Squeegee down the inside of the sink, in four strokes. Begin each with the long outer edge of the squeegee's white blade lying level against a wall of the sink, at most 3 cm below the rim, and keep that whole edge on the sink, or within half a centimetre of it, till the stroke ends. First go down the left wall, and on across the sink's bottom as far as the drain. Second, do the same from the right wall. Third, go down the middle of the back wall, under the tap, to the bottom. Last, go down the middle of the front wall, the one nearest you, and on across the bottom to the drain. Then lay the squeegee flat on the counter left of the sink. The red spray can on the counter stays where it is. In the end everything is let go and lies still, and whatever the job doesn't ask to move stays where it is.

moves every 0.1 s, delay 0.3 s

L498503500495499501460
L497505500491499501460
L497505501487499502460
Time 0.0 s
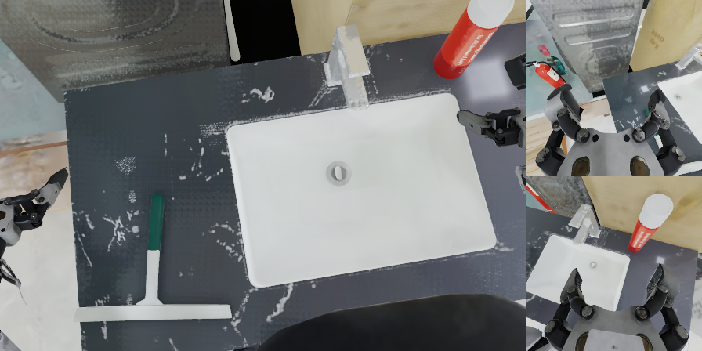C574 R583681331464559572589499545121e635681223 L418676304513527596599498487120e448703191

L496508500484498503460
L497508500483498504469e456486505
L497509500483498503483e451482503
L498513498482499504500
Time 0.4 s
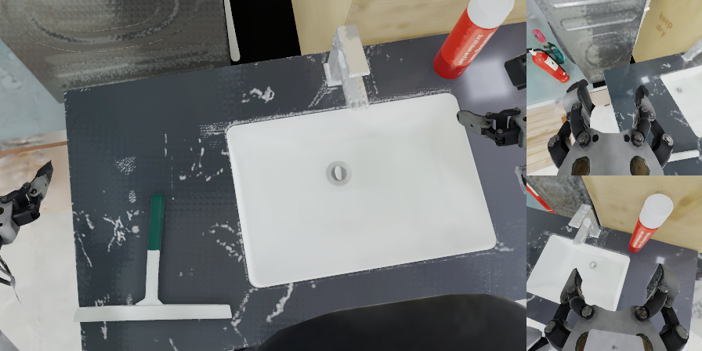C574 R583681331464559572589499545121e635681223 L417680303510545589600498490062e440701194

L499514498482499503500
L502514497483498502500e442463497
L501518495482498503500e438452495
L504523491481499504500
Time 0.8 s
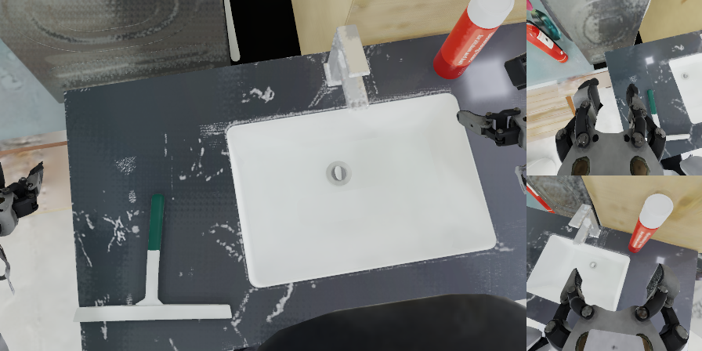C574 R583681331464559572589499545121e635681223 L416685303506566575600498494045e422692196

L507525490481499503500
L514526488483499502500e470461507
L515527485486499503500e479468506
L515524486489500502500
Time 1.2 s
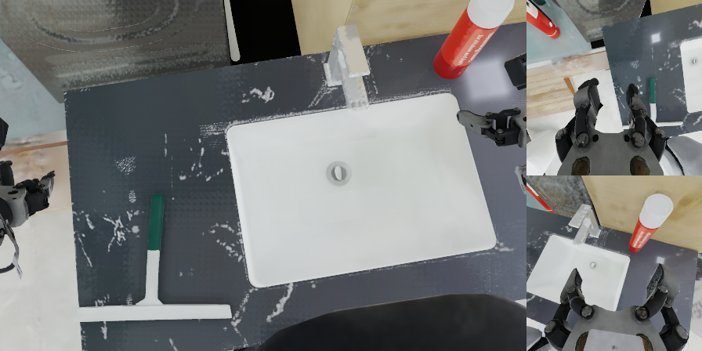C574 R583681331464559572589499545121e635681223 L418692300503581558600498497045e405679196

L519523487491501501500
L522523487493500501500e496492506
L524524485493500501500e497493506
L526522486494501501500
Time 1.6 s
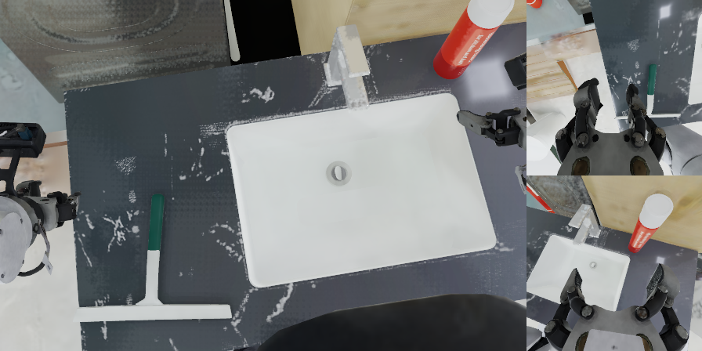C574 R583681331464559572589499545121e635681223 L424702295501591542600499499045e398668198

L528521488494501500500
L530521488494500500500e501498513
L530519489495500500500e501497515
L528515492497501500500
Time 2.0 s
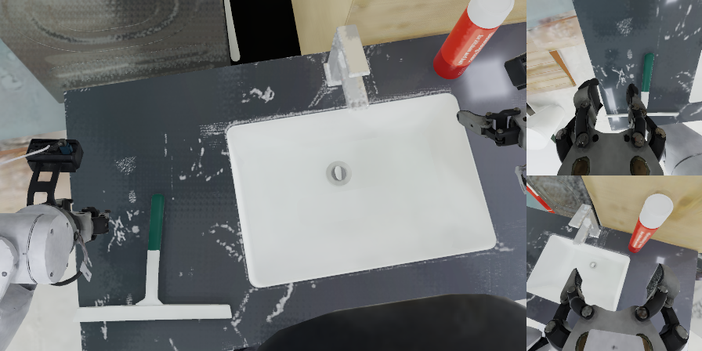C574 R583681331464559572589499545121e635681223 L434712289500594533600500500045e397667201

L524512494498500500500
L521510494
L514507496498501500500e499493511
L512505497e497490511
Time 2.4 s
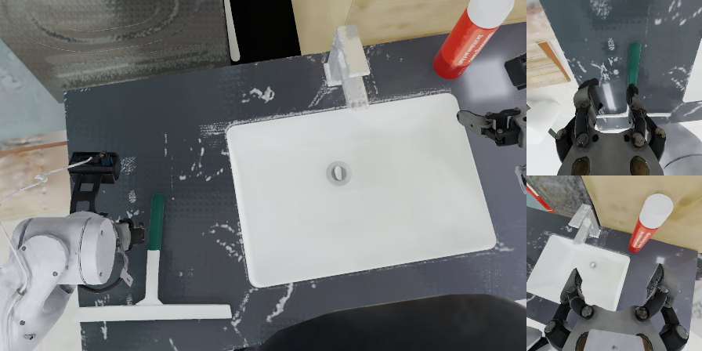C574 R583681331464559572589499545121e635681223 L445719286500596527600500501045e398667206

L507503500
L508504499
L509503499499499500500
L508503498e498490510
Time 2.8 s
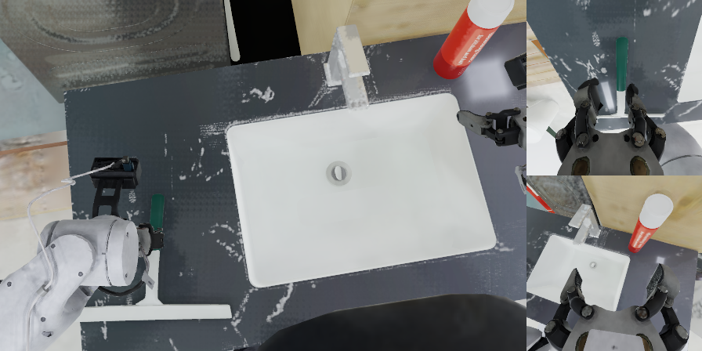C574 R583681331464559572589499545121e635681223 L451722284500597525600500500045e399666210

L507503499e496487510
L503502500
L505502500
L504501500
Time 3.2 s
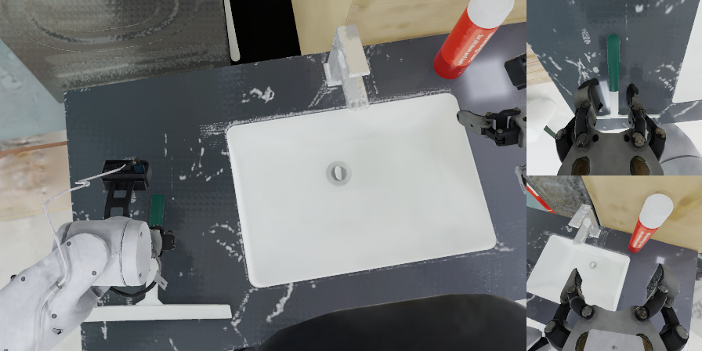C574 R583681331464559572589499545121e635681223 L455723284501597524600499501045e399665213

Le499495503
Le498495503
hold
hold
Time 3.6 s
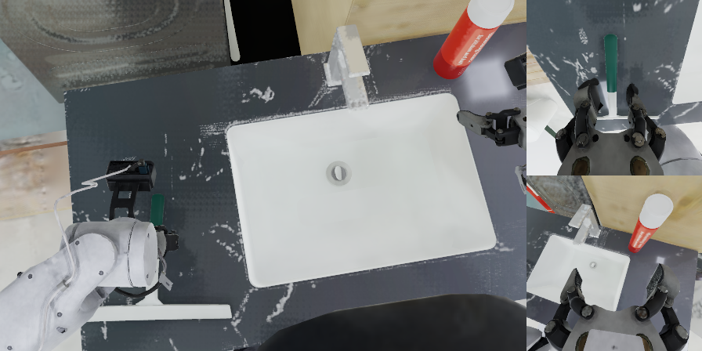C574 R583681331464559572589499545121e635681223 L456724284500597524600500501045e399664214

hold
L499503499
L498506499
L498507498
L498508498
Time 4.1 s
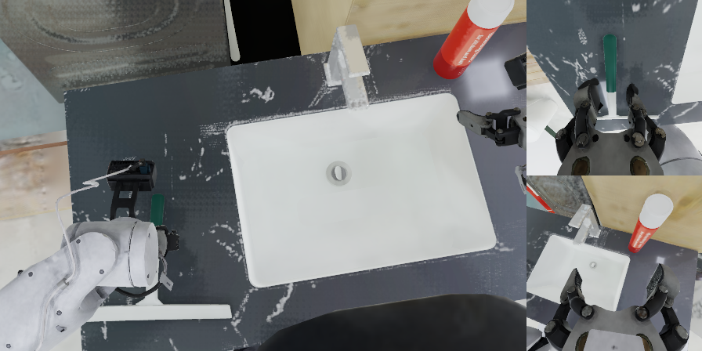C574 R583681331464559572589499545121e635681223 L456724284500597525600500501045e399663215

L499508498e497493502
L499507498e497492503
L497506500
L499507500
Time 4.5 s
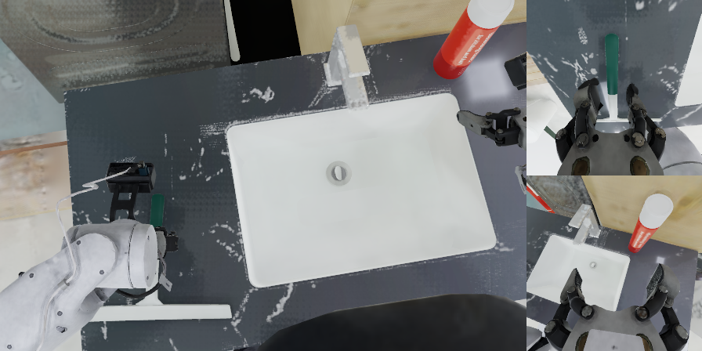C574 R583681331464559572589499545121e635681223 L455726283500597525600499501045e398663214

L500507499
L501507499
L502508499
L502508499
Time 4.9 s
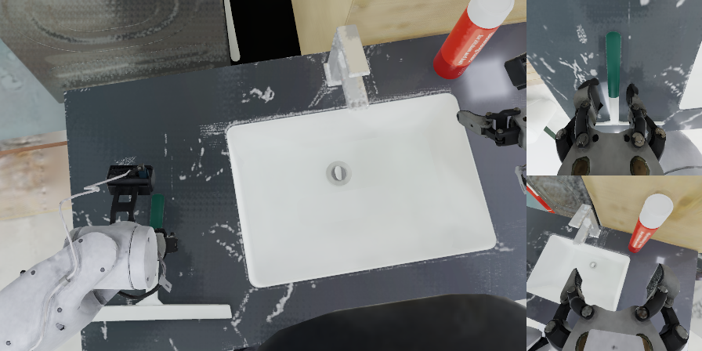C574 R583681331464559572589499545121e635681223 L454729284500597525600500501045e398662214

L502507499
L502506499e500498503
L502506499e500497503
L499505500
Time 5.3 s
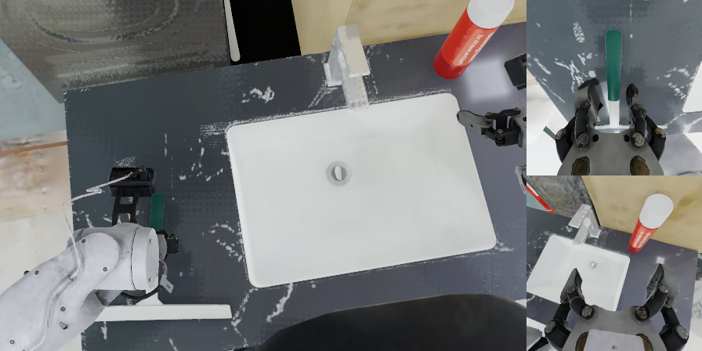C574 R583681331464559572589499545121e635681223 L454731283500597525600500501045e398663214

L499505500
L499506499
L500500500500500500500
L500500500
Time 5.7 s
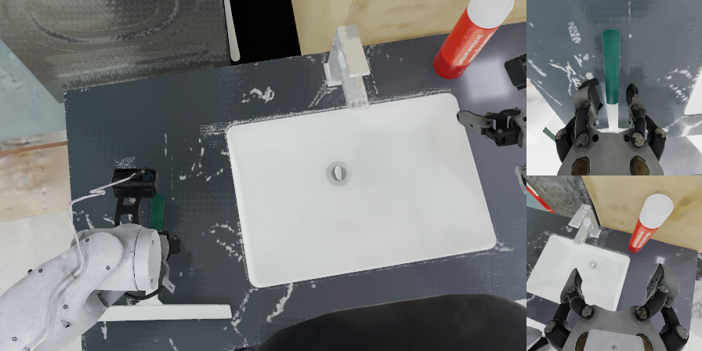C574 R583681331464559572589499545121e635681223 L455733284500597525600500501045e398662215

hold
hold
L501500500
L501499500
